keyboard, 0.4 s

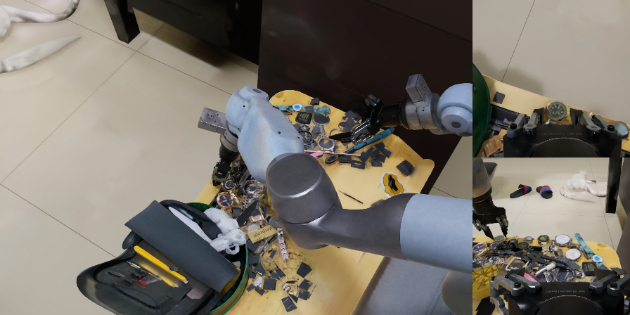R 235 1017 789, -76 57 31, 40 4 91, 103. L -52 1137 707, -25 97 6, 25 0 97, 40. Camera 1149, 0 83 56, 100 0 0

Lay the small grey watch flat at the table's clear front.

L> r18 x40
